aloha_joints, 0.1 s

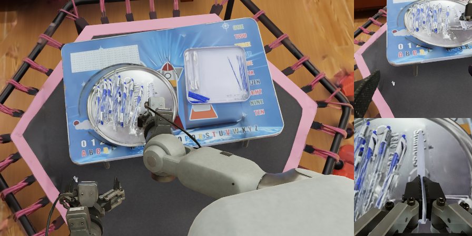R joints -29 89 -36 52 72 0 47, 619 41 19, 71 -2 -71, -16 -98 -13, 6. L joints 92 -69 -24 -114 -18 25 -5, 410 217 128, 78 -10 -61, -13 -99 0, 100. Camera 22 93 1262, 41 -9 -91, -21 -98 0
[1.605, -1.212, -0.418, -1.983, -0.306, 0.441, -0.089, 1.00, -0.504, 1.545, -0.630, 0.913, 1.259, 0.007, 0.828, 0.06]

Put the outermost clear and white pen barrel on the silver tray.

[1.605, -1.212, -0.418, -1.983, -0.306, 0.441, -0.089, 1.00, -0.505, 1.550, -0.631, 0.895, 1.259, 0.016, 0.811, 0.20]
